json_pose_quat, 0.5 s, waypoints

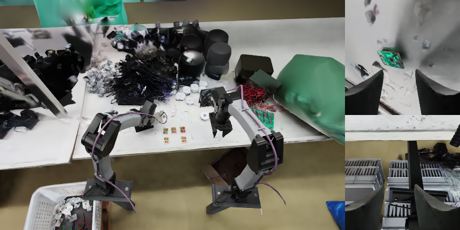R 254 -214 151, 1 1 -100, 12 -99 -1, 43. L 359 225 31, 44 16 -88, -82 -33 -47, 46. Camera -173 14 1003, 53 0 -85, 4 -100 2
{"right": {"position": [0.254, -0.214, 0.151], "rotation": [0.005, -0.998, -0.062, -0.004], "gripper": 0.043}, "left": {"position": [0.359, 0.225, 0.031], "rotation": [0.197, -0.802, 0.546, -0.141], "gripper": 0.046}}

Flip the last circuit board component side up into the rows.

{"right": {"rotation": [0.005, -0.998, -0.062, -0.005], "gripper": 0.044}, "left": {"position": [0.360, 0.221, 0.046], "rotation": [0.186, -0.900, 0.323, -0.227], "gripper": 0.047}}
